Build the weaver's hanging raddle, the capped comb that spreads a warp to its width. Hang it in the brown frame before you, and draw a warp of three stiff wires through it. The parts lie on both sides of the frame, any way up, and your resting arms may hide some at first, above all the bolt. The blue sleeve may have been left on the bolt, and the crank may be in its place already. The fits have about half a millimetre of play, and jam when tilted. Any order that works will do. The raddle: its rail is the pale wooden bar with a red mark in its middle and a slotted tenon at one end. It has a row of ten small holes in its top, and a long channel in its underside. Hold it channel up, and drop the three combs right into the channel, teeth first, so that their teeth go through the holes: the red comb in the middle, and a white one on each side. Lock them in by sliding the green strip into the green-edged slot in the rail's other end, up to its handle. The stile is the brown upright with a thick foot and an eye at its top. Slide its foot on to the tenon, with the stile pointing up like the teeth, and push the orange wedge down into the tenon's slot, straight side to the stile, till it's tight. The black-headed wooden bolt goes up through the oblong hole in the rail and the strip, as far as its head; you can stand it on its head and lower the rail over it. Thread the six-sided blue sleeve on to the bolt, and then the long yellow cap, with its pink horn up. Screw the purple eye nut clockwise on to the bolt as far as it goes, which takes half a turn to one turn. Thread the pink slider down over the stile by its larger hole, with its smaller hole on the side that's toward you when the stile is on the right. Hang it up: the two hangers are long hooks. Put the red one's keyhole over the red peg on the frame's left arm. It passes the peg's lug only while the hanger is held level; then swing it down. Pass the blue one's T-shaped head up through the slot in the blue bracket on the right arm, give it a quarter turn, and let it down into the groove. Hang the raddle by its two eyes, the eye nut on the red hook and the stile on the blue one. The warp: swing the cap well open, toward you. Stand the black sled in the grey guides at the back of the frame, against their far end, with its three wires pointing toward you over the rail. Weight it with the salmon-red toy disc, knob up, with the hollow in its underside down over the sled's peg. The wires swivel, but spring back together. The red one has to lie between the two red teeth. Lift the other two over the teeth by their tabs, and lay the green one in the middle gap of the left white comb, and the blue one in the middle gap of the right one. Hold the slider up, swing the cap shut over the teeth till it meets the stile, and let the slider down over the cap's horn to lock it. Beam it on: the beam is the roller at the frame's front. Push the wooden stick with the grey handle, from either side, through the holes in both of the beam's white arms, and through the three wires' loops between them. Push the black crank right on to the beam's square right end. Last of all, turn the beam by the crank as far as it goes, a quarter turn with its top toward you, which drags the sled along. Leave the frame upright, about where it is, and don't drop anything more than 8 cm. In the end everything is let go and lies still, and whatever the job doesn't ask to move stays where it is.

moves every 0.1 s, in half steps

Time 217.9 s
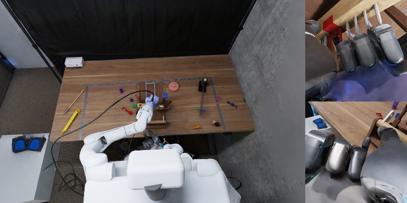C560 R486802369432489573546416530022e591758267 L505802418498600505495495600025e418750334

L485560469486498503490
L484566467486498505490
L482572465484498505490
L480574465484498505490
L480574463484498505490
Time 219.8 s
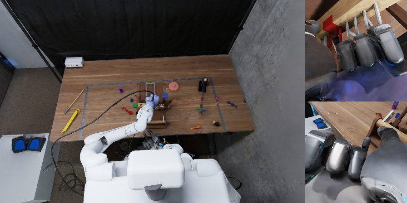C560 R486802369432489573546416530022e591758267 L505802419499600507495493600025e418751333

L498498496
L498498494
L498500496
hold
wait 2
L494498498
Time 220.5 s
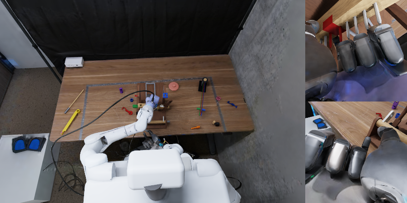C560 R486802369432489573546416530022e591758267 L505802419499600506495494600025e418750334

L490494494
L490496492498502500490
L492496492498504502490
L492498492496506504490
L490498492496506504490
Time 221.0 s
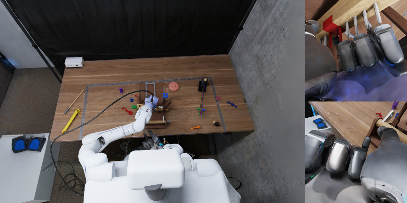C560 R486802369432489573546416530022e591758267 L503802415497600502498498600025e415749333

L490496494498504504490
L492496494498504502490
L494496494496506502490
L492496494496506504490
L494494498
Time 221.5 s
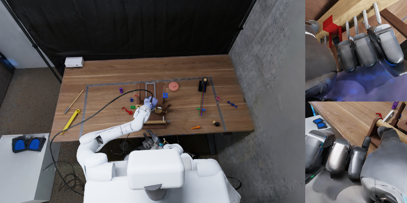C560 R486802369432489573546416530022e591758267 L501803413494600498502502600025e413747334

L498492502
L500494504
L500494504
L500494504
L500494504
L500494504
L500494504
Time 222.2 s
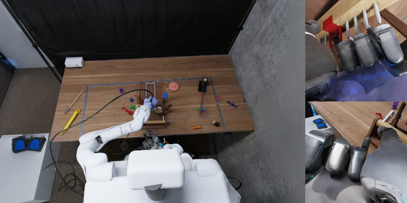C560 R486802369432489573546416530022e591758267 L501802413494600498502502600025e412747334

L500496504
L500498504
hold
hold
hold
hold
